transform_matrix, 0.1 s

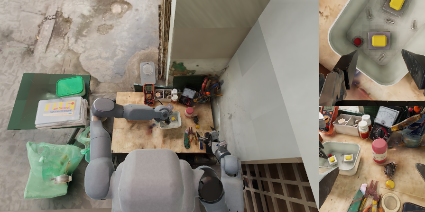R 295 -320 260, 78 25 -58, 29 -96 -2, 101. L 407 -74 85, 11 -10 -99, -70 -71 0, 60. Camera 60 -19 1337, 35 -1 -94, -2 -100 0
right matrix: 0.559 0.291 0.776 0.295 0.156 -0.957 0.245 -0.320 0.814 -0.016 -0.581 0.260; gripper: 0.101
left matrix: 0.704 -0.702 0.106 0.407 -0.695 -0.712 -0.099 -0.074 0.145 -0.004 -0.989 0.085; gripper: 0.060

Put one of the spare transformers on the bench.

left matrix: 0.707 -0.700 0.101 0.408 -0.693 -0.714 -0.098 -0.079 0.141 -0.001 -0.990 0.055
